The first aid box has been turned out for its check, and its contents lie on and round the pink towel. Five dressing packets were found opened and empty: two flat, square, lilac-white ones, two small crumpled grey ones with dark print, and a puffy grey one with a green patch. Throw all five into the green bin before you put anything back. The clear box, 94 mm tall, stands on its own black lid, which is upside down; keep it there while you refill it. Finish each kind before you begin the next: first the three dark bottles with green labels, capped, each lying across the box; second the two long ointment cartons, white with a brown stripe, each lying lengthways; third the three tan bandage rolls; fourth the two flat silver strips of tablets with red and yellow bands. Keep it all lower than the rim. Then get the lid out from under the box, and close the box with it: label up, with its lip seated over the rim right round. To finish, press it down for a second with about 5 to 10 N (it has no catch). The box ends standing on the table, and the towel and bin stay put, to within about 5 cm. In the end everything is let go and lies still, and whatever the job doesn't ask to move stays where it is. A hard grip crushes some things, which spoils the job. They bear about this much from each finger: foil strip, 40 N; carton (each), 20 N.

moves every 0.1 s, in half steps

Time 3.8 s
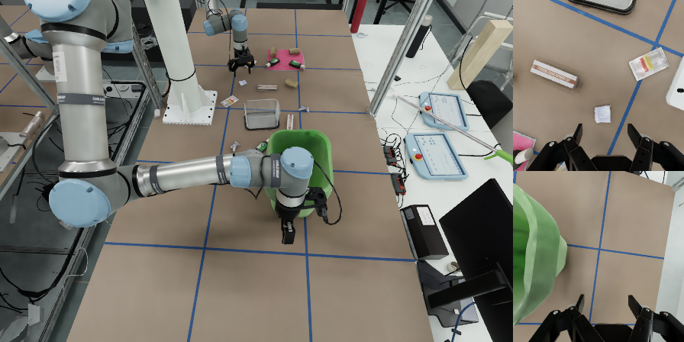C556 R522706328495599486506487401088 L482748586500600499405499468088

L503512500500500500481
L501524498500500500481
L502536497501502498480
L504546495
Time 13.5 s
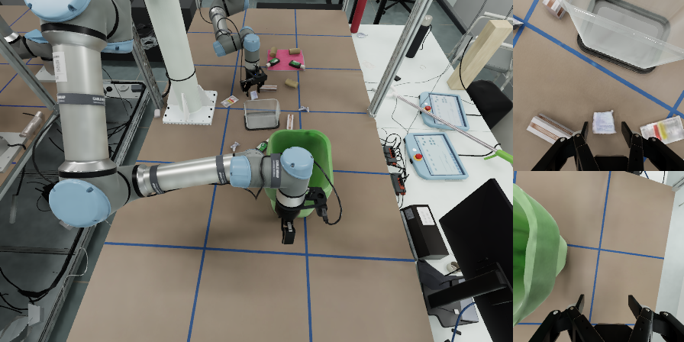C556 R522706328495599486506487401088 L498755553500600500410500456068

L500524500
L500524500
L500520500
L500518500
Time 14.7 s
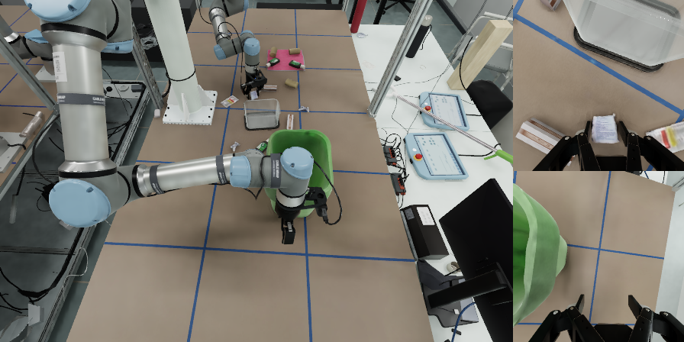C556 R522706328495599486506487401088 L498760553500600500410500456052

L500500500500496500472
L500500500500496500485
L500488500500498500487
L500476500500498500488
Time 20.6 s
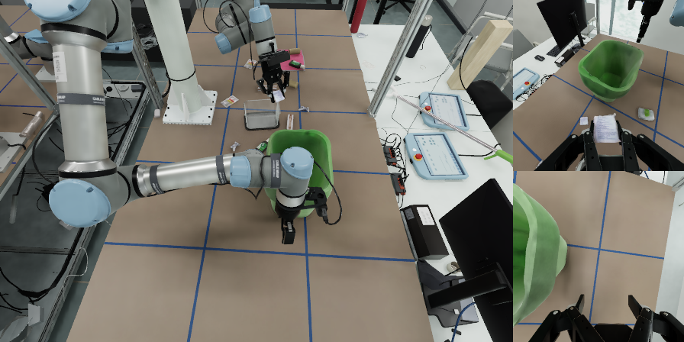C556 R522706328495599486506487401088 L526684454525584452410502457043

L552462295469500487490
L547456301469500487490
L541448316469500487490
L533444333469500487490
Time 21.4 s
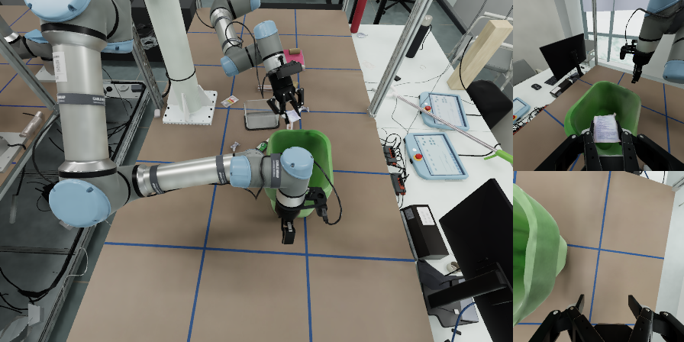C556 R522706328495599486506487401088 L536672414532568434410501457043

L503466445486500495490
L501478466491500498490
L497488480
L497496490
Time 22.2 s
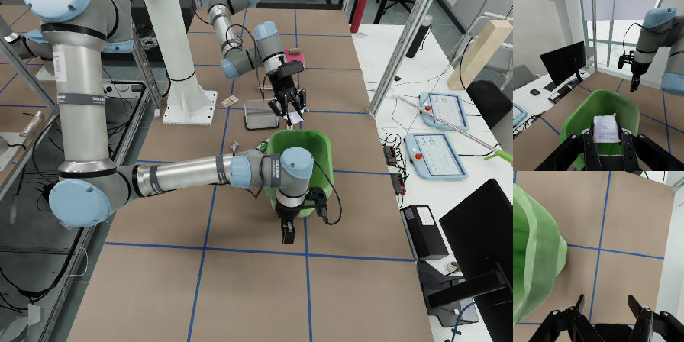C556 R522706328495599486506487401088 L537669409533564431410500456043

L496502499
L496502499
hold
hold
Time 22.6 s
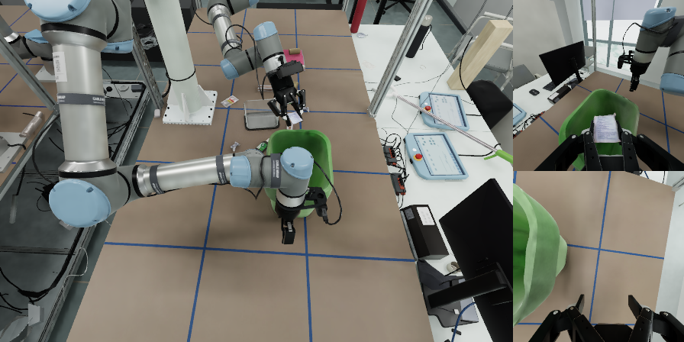C556 R522706328495599486506487401088 L536669409533564431410500457043

hold
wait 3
L503502502
L503502502501500498518
L503502502501500498518
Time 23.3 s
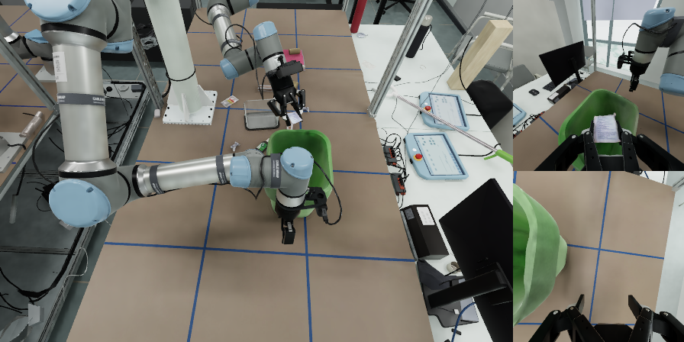C556 R522706328495599486506487401088 L536669409533565431410500457043

L502500501501500498518
L502498501500500500518
L500498500500500500515
hold
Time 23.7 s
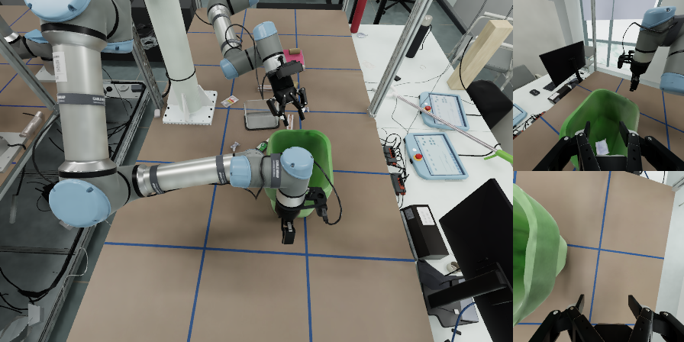C556 R522706328495599486506487401088 L536669409533565431410500457061

hold
hold
hold
hold
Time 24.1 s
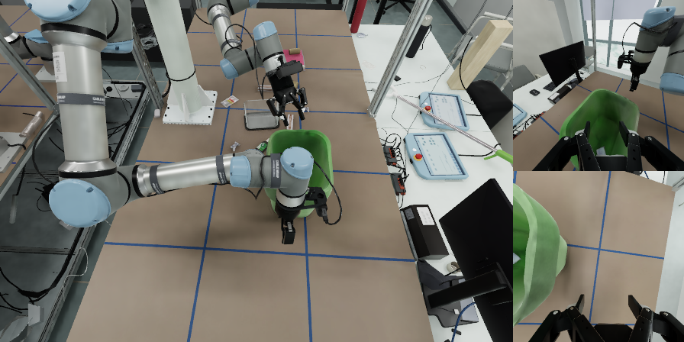C556 R522706328495599486506487401088 L536669409533565431410500457061

L507506508
L523530529504498501500
L550566564509498502500
L580610611516496505500
L611654663524492505500
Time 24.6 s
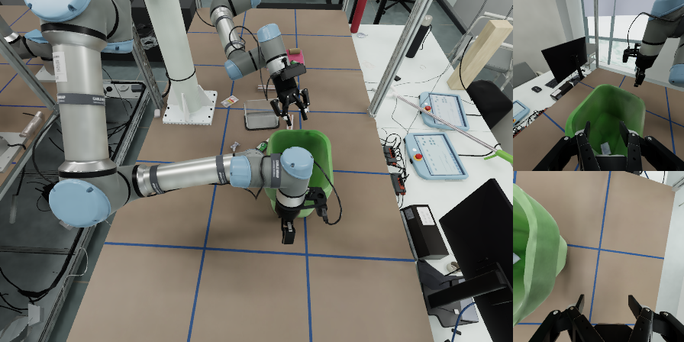C556 R522706328495599486506487401088 L541675416533567434410501456061

L594630642521494505500
L612654685524492508500
L583614643518494506500
L604642699524490508500
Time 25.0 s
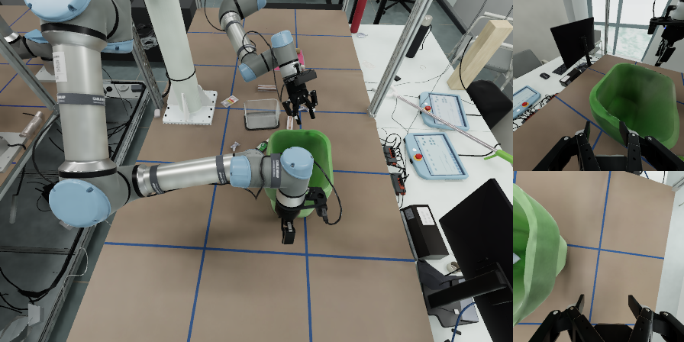C556 R522706328495599486506487401088 L553692435533574441412503453061

L581608659520492507500
L604638726524488511500
L580604681518492509500
L599630754526488512500
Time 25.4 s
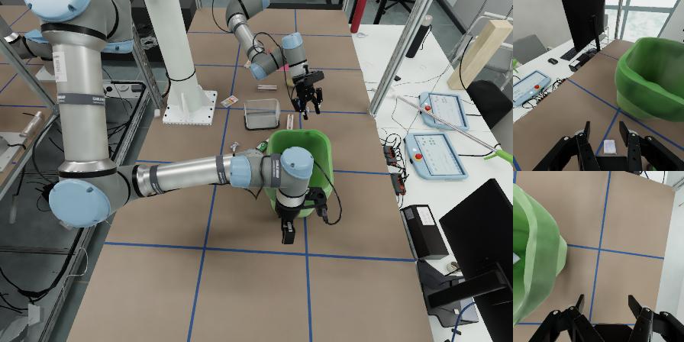C556 R522706328495599486506487401088 L564707458533580450413504450061

L575598702520490510500
L586620777527484515500
L566590717519488511500
L573604795525482516500
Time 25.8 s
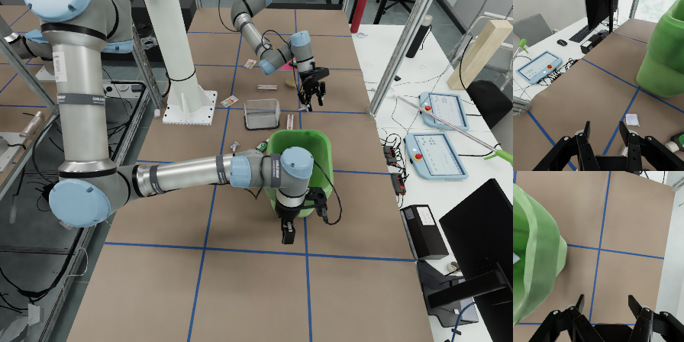C556 R522706328495599486506487401088 L574721487531586459416504446061

L554578731519486511500
L553586805523482517500
L539562737518486513500
L532568807521480518500
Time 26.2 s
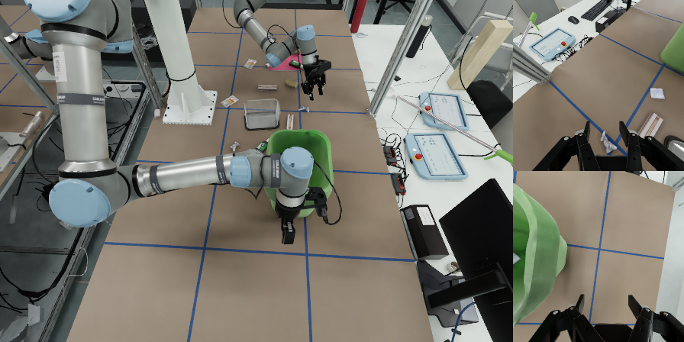C556 R522706328495599486506487401088 L581731519528591469420504441061

L522548737517484515500
L511548802519478519500
L504534731515484513500
L490530786517478517500
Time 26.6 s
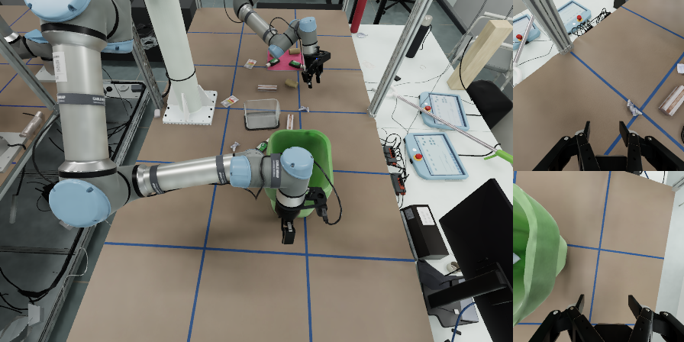C556 R522706328495599486506487401088 L583736551523595478424503435061

L489520718512484514500
L473516766514478518500
L476508701511484513500
L460502739511480516500
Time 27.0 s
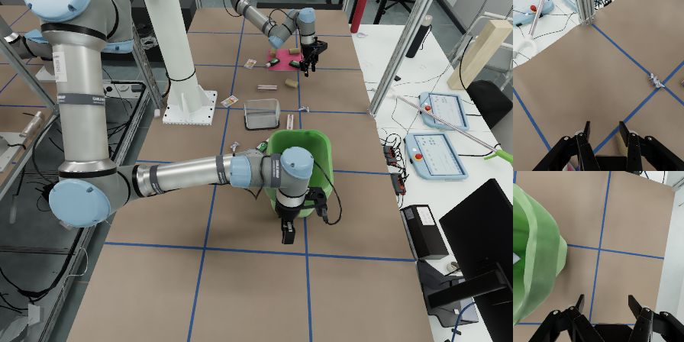C556 R522706328495599486506487401088 L581739580519597485430502429061

L446496756511476518500
L453494706509480514500
L443488709508480516500
L439486691508480513500
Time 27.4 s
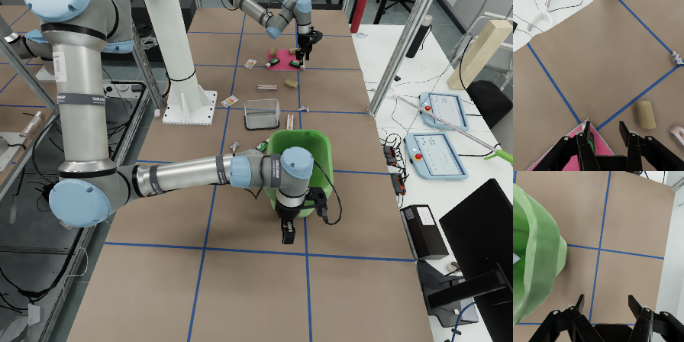C556 R522706328495599486506487401088 L575738607513599490436501423061

L439484671506482512500
L450486635504486511500
L464488590502490507500
L479492552502494504500
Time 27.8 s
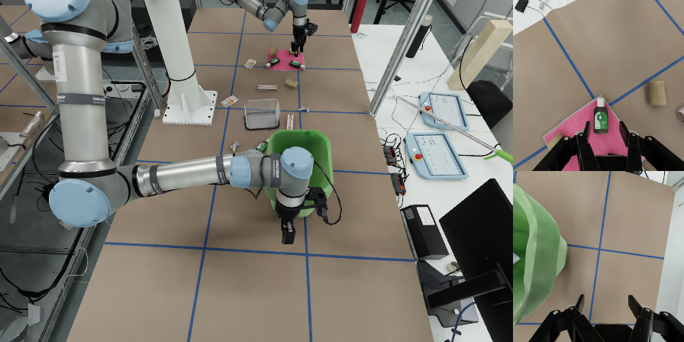C556 R522706328495599486506487401088 L568737624509599493441500419061

L490496527
L496498512
L498498506
hold
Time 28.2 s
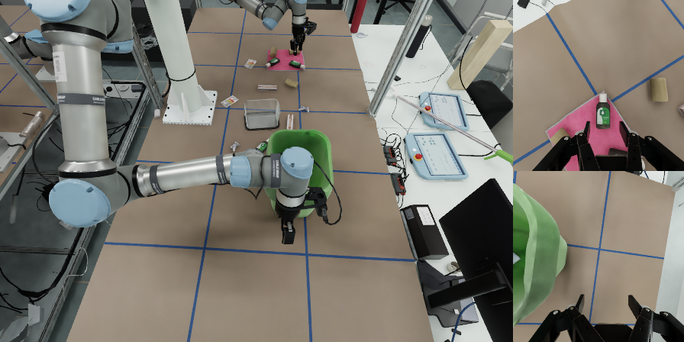C556 R522706328495599486506487401088 L567736626509599494442500419061

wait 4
R495496506
R485486527498498499500
R467470555497496498500
R443450587494492498500
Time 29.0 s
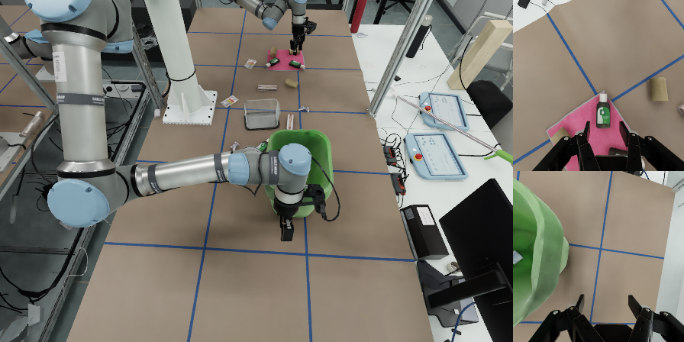C556 R520704330496599486507486401088 L567736626509599494442500419061

R417430620492488497500
R392410644492486497500
R370392660491484496500
R352378667492484494500
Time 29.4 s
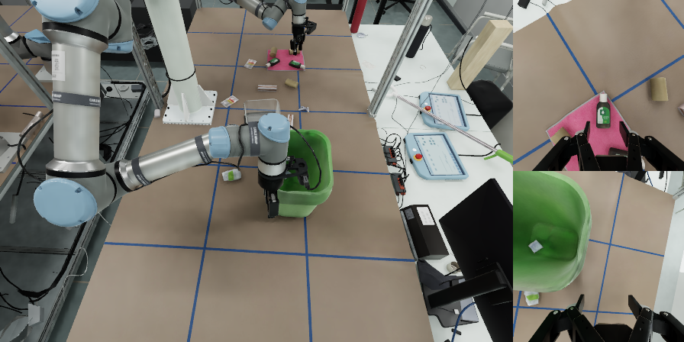C556 R509695346498598482512483402088 L567736627509599494442500419061

R381402628494488495500
R374398623494488495500
R373398615495488494500
R372396609496488495500
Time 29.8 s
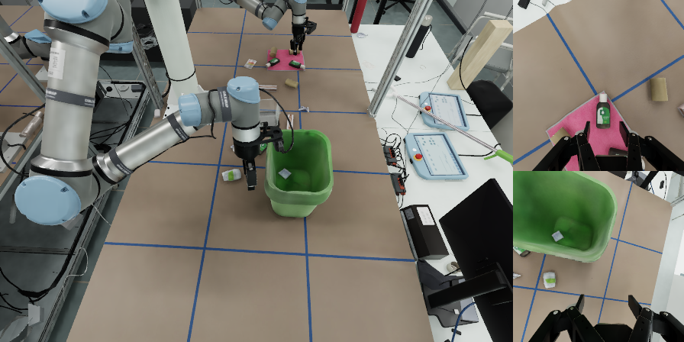C556 R494682362501598480517480403088 L567736626509599494442500419061

R379404597496490495500
R404422573498492496500
R434448549497494498500
R460468528
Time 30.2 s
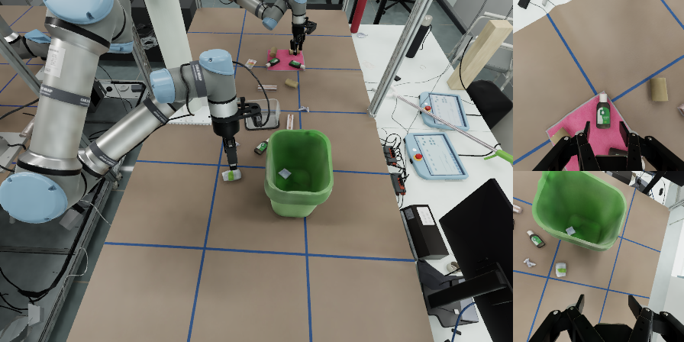C556 R482672372504598479520478404088 L567736626509599494442500419061

R479484515
R490492507
R495496504
hold
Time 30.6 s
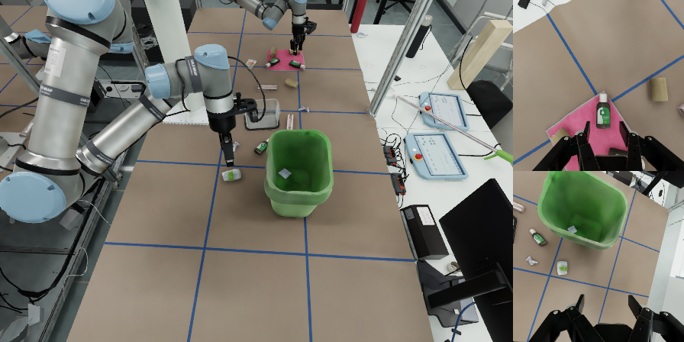C556 R480671373504597478521478405088 L567736626509599494442500419061

hold
hold
R503506500
R514520505
R527542515500498497500
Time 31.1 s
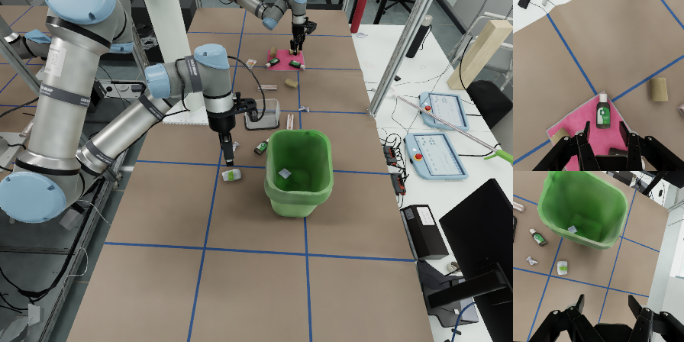C556 R480671374504597478521478405088 L567736626509599494442500419061

R543572526
R554604542500494497500
R561634559501492496500
R560664577502492494500
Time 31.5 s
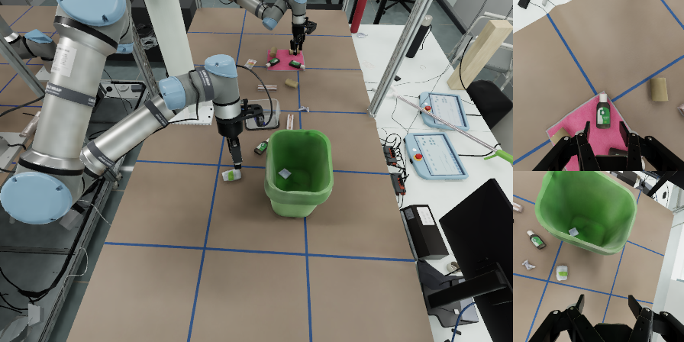C556 R486682378506597478522477405088 L567736626509599494442500419061

R550688594506492492500
R534708609510492493500
R510720622515492493500
R484726630519494494500
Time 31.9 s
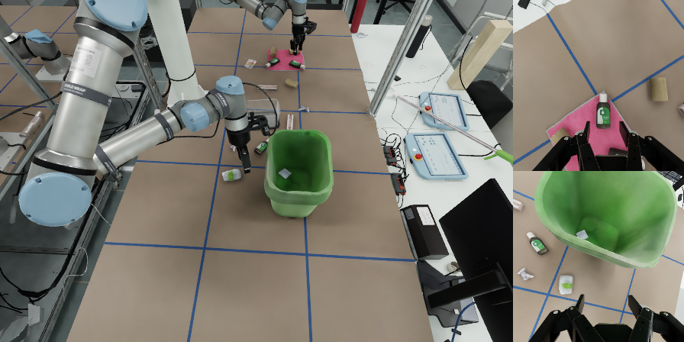C556 R491706391510598481525479405088 L567736626509599494442500419061

R478674601516496495500
R458668601520498497500
R440660598521500498500
R422660599524500501500
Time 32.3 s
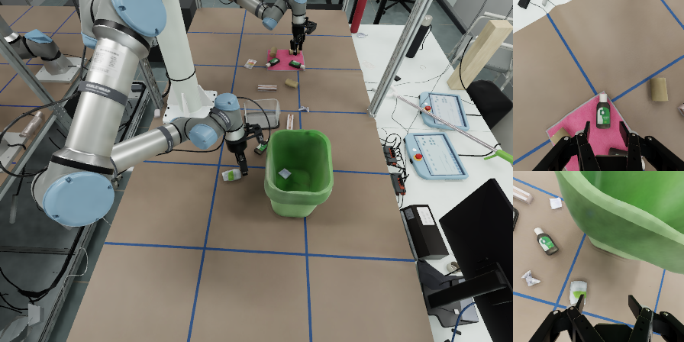C556 R487727404512599489526486404088 L567736626509599494442500419061

R412654596526502502500
R407638586525502503500
R415612569522502504500
R432582549516502502500
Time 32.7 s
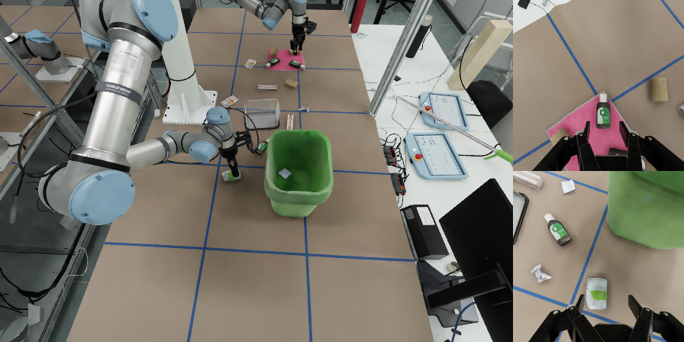C556 R477744414511599499525496403088 L567736626509599494442500419061

R455552531510502503500
R473530517506502502500
R485516507
R493508502
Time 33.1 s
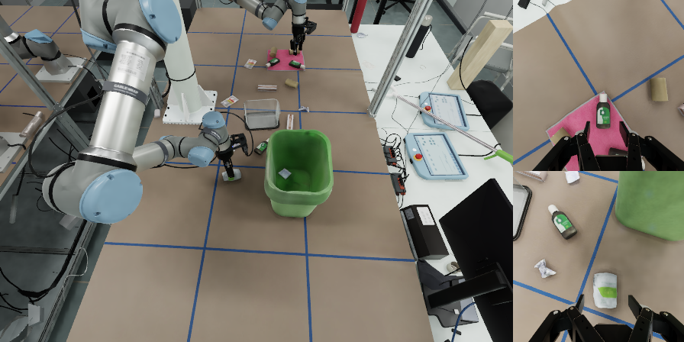C556 R472748418510599502525500403088 L567736626509599494442500419061

R497506500
R498504499
hold
hold
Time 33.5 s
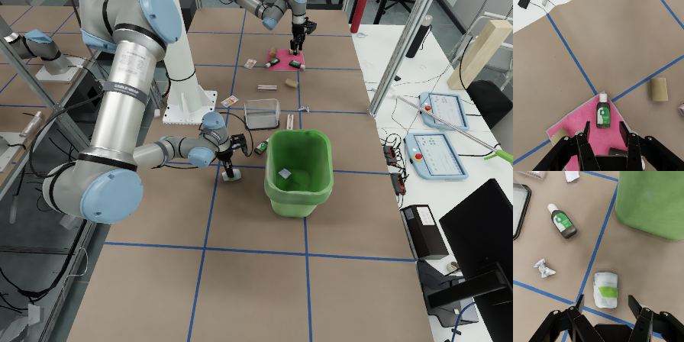C556 R472749417510599503524500403088 L567736626509599494442500419061

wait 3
R503510500
R504522498500502500500
R504532498
R506540499
R504544501
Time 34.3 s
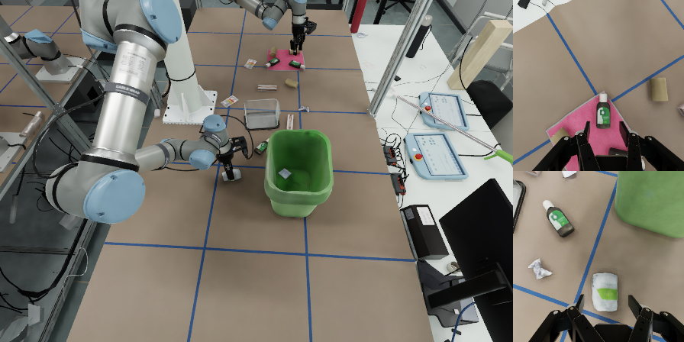C556 R472752417510600502524500403088 L567736626509599494442500419061

R506544502
R506538502
R505532504
R505528504
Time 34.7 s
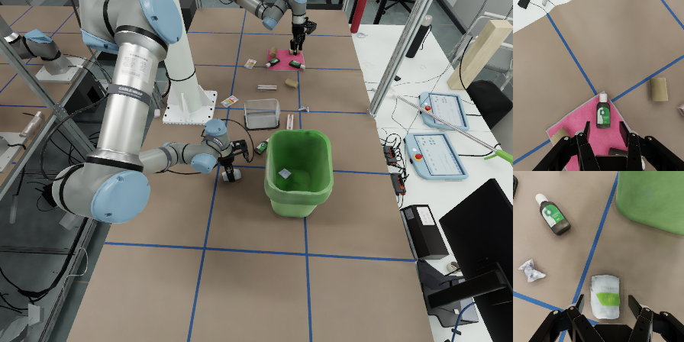C556 R473757417510600502524500403088 L567736626509599494442500419061

R503524502
R503520502
R503514502
R503510502
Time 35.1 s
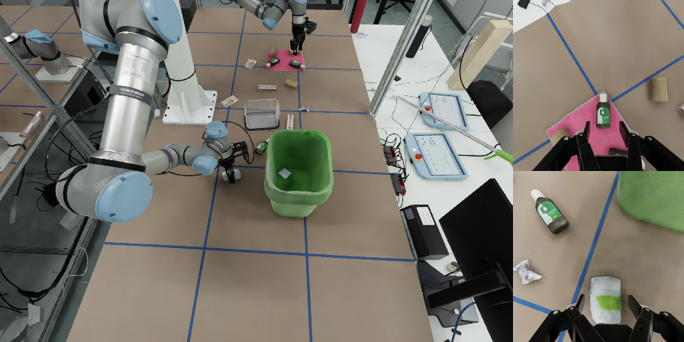C556 R473760417510600502524500403088 L567736626509599494442500419061

R500506503500500500460
R500504503500500500460
R500502503500498500460
hold
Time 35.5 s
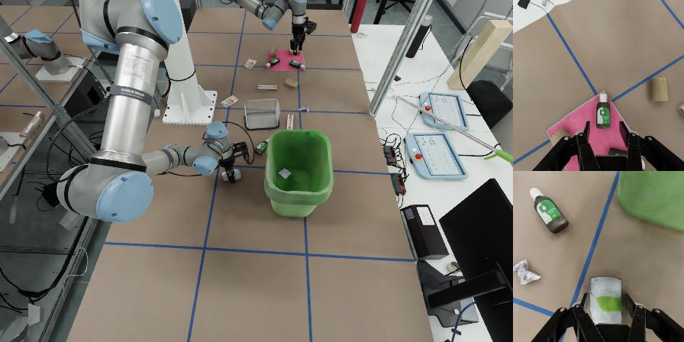C556 R473760417510600502524500403068 L567736626509599494442500419061

R502500501501498498465
R502500501501496498481
R502488501500498500484
R500476500500498500484
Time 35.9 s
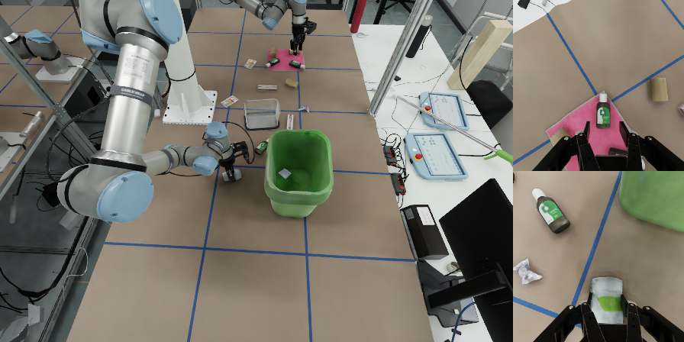C556 R473760417510599503525500403056 L567736626509599494442500419061

R498464499500500500484
R500454497
R500450497
R500450497
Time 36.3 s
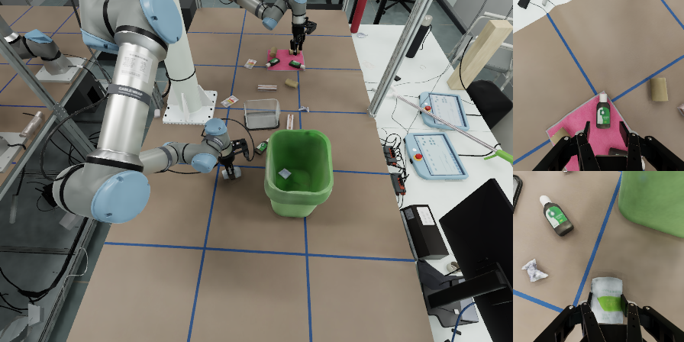C556 R473755418510599503525500403056 L567736626509599494442500419061

R500462497
R500474497
R500484497
R500492497
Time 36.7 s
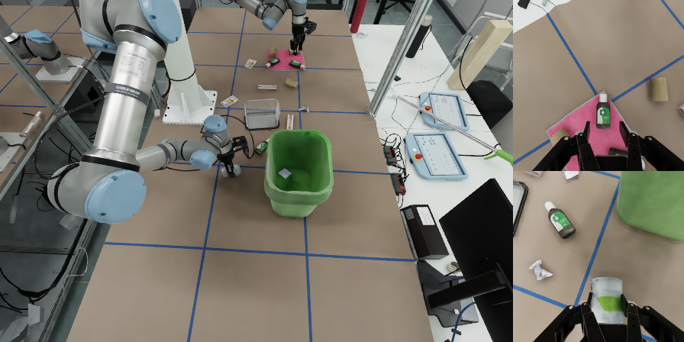C556 R473752418510599503525500403056 L567736626509599494442500419061

R500496497
hold
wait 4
R506494502
R521474505497498500490
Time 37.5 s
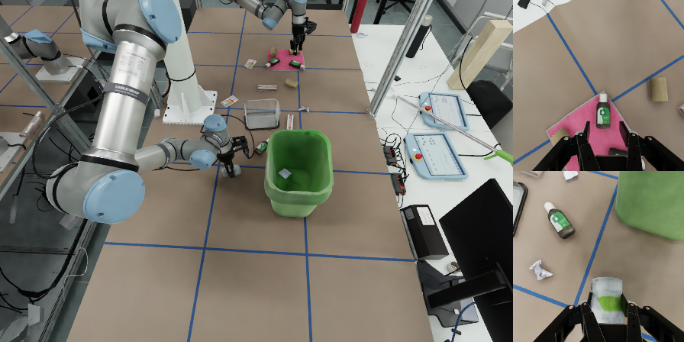C556 R473751417510599503525500403056 L567736626509599494442500419061

R541440508
R564396515496498499490
R581352515
R589312511497498500490
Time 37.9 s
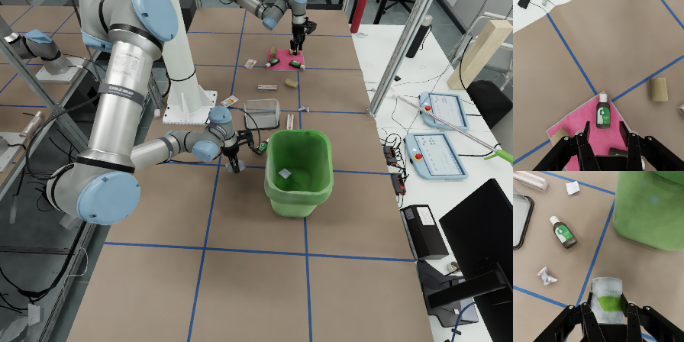C556 R480741418510600501525498403056 L567736626509599494442500419061

R588278505
R576256499
R552306496
R536304492
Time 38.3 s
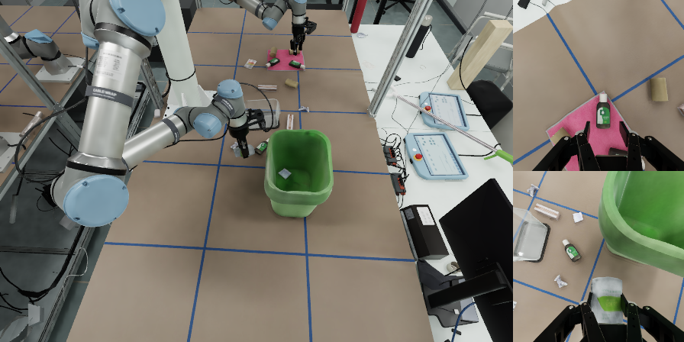C556 R490715418509600500526498403056 L567736626509599494442500419061

R521310488503500500490
R509312487
R501328486506500499490
R494364488
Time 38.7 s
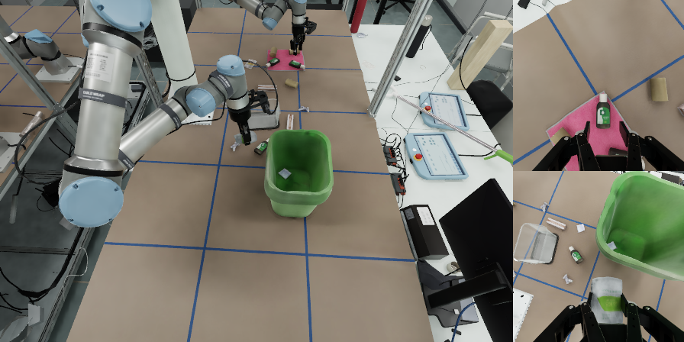C556 R492694416509600501525499403056 L567736626509599494442500419061

R493410492
R495446496
R496472499
R499484502
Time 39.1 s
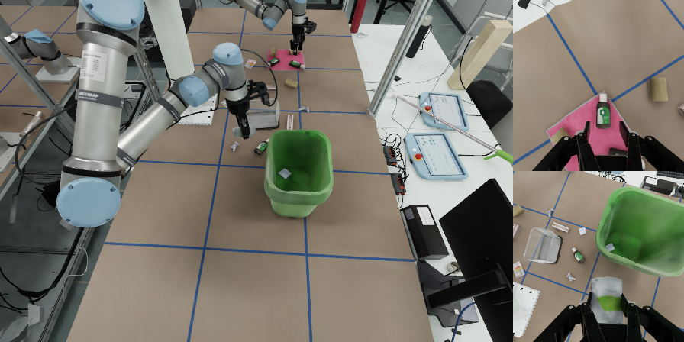C556 R491685416510600502525500403056 L567736626509599494442500419061

R499492502
R499494502
hold
hold
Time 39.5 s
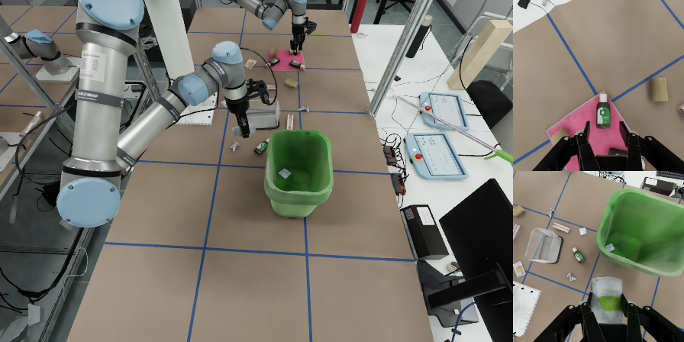C556 R491684416510599503526500403056 L567736626509599494442500419061

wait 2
R514508495
R550522482
R606540461497500500490
R663550437
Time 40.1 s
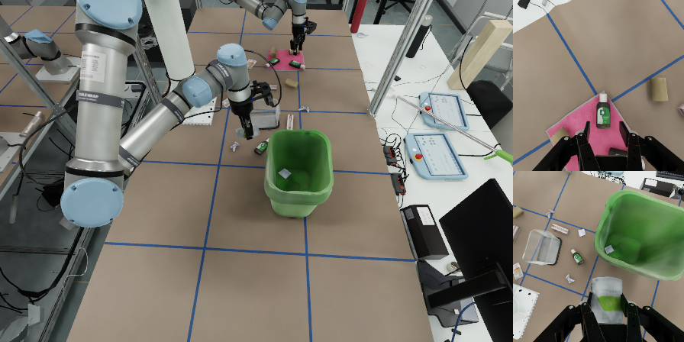C556 R496686414510599503526500403056 L567736626509599494442500419061

R713550416
R745538397
R696524416
R694506412
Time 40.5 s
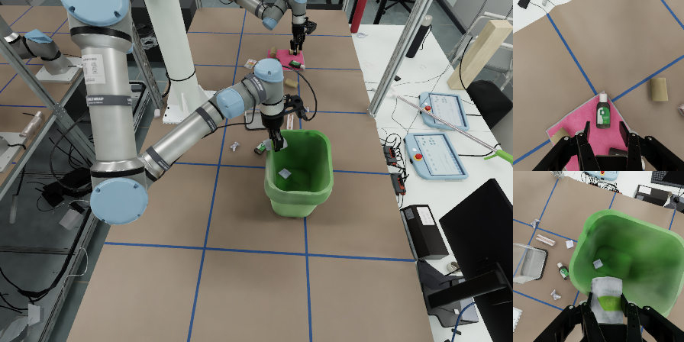C556 R521692404510600502526499403056 L567736626509599494442500419061

R674492419503502500490
R644488430
R602488449
R564492467
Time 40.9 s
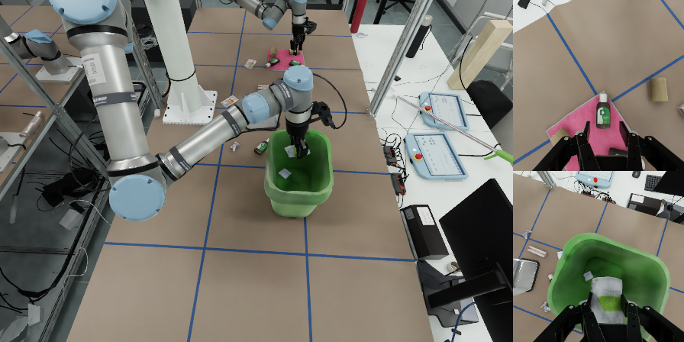C556 R539691396510599502526500403056 L567736626509599494442500419061

R533496482
R517498490
R508500493
R504500495
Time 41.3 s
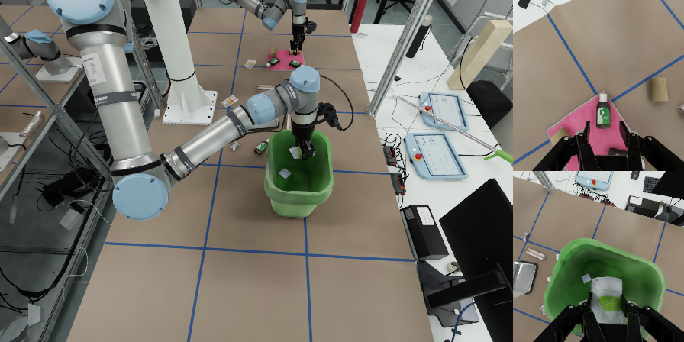C556 R542690394510599503525500403056 L567736626509599494442500419061

hold
hold
hold
hold
hold
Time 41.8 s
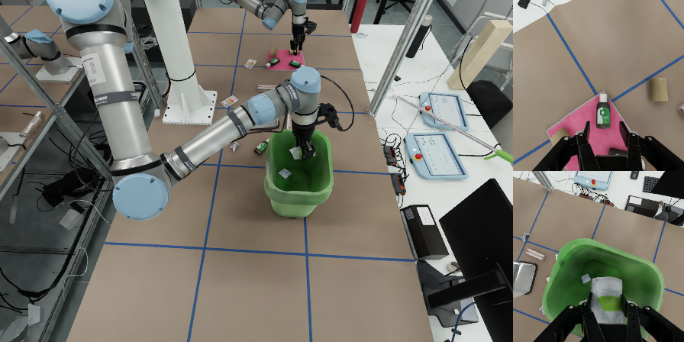C556 R542690394510599503525500403056 L567736626509599494442500419061

R499500502500500500515
R499500502500500500515
R499498502500500500515
R499498502500500500515
